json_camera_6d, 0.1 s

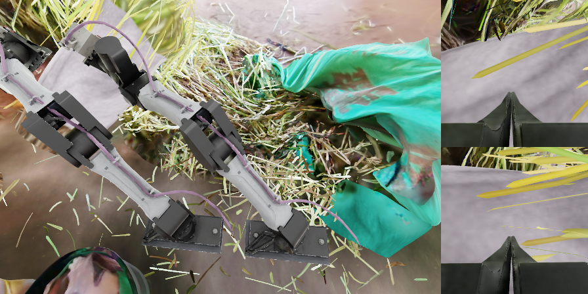R -355 -291 707, -68 -65 34, 65 -75 -13, 0. L -520 -287 702, -13 -67 73, 77 -53 -35, 0. Camera 842, -4 -45 -89
{"right": {"position": [-0.355, -0.291, 0.707], "rotation": [-0.339, -0.129, -0.932, 0.649, -0.750, -0.133], "gripper": 0.000}, "left": {"position": [-0.520, -0.287, 0.702], "rotation": [-0.626, -0.514, -0.586, 0.768, -0.535, -0.352], "gripper": 0.000}}

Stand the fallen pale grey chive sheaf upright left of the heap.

{"right": {"position": [-0.345, -0.284, 0.734], "rotation": [-0.382, -0.172, -0.908, 0.640, -0.758, -0.127], "gripper": 0.000}, "left": {"position": [-0.520, -0.295, 0.697], "rotation": [-0.625, -0.498, -0.602, 0.766, -0.539, -0.350], "gripper": 0.000}}
